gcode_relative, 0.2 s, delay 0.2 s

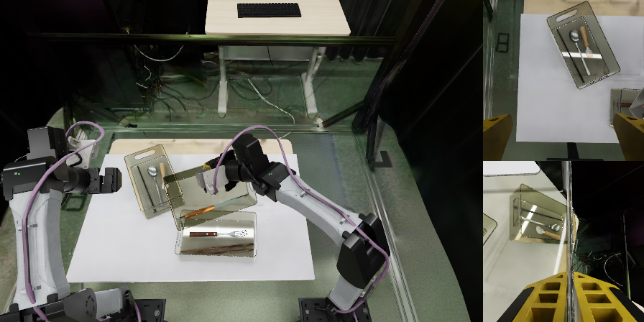R 346 75 270, 36 79 -49, 60 21 77, 3. L 276 361 320, 48 0 -88, 3 -100 2, 94. Camera -103 -1 959, 57 -3 -82, -1 -100 3

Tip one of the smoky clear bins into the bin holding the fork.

T1 G91 G1 X-11.5 Y0.8 Z4.5 A1.9 B-4.5 C1.0 S0.0
